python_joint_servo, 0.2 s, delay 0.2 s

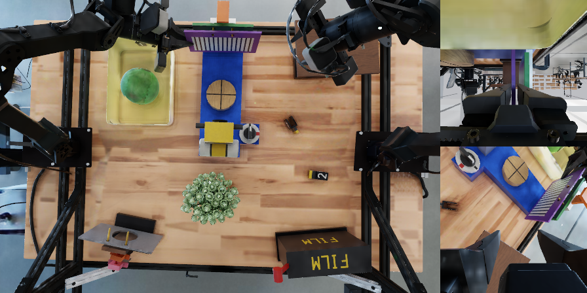R joints -42 89 86 -63 -13 -83, 215 -167 223, 10 44 -89, 70 61 38, 48. L joints 54 107 59 8 47 32, 286 94 107, -2 -89 -45, 100 -2 -1, 5. Camera -14 -5 737, 3 2 -100, 2 -100 -2
right.servo_j([-0.733, 1.553, 1.499, -1.095, -0.223, -1.455])
right.gripper.move(0.048)
left.servo_j([0.942, 1.872, 1.022, 0.141, 0.825, 0.566])
left.gripper.move(0.005)

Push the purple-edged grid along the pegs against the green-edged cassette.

left.servo_j([0.952, 1.886, 1.049, 0.124, 0.832, 0.574])
left.gripper.move(0.004)
